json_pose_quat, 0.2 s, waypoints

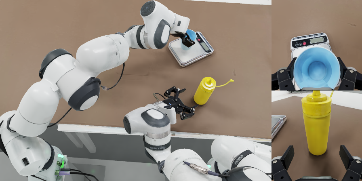R 268 -237 102, 53 -78 -34, -82 -57 -1, 88. L 569 -235 137, 21 -62 -75, -94 -33 1, 76. Camera -206 -21 1162, 42 2 -91, 6 -100 0
{"right": {"position": [0.268, -0.237, 0.102], "rotation": [0.266, 0.722, -0.383, 0.511], "gripper": 0.088}, "left": {"position": [0.569, -0.235, 0.137], "rotation": [0.207, 0.765, -0.541, 0.282], "gripper": 0.076}}

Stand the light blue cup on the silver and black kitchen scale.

{"right": {"position": [0.267, -0.237, 0.100], "rotation": [0.266, 0.724, -0.384, 0.507]}, "left": {"position": [0.575, -0.248, 0.115], "rotation": [0.198, 0.764, -0.545, 0.281], "gripper": 0.036}}
